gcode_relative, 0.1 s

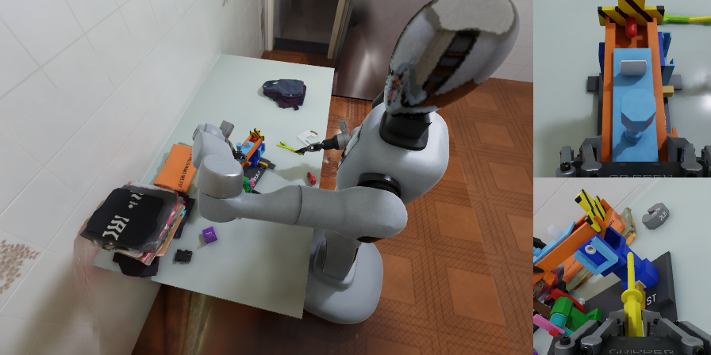R 289 -233 139, 88 33 -36, 0 -74 -67, 16. L 504 -60 187, -6 -50 -86, -99 12 -1, 60. Camera 134 540 1041, 21 -53 -82, -93 -38 0

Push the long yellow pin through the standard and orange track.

T1 G91 G1 X3.2 Y12.9 Z1.9 A2.3 B0.1 C-1.2 S0.0
T2 G91 G1 X0.0 Y0.0 Z0.0 A0.0 B0.0 C0.0 S19.4
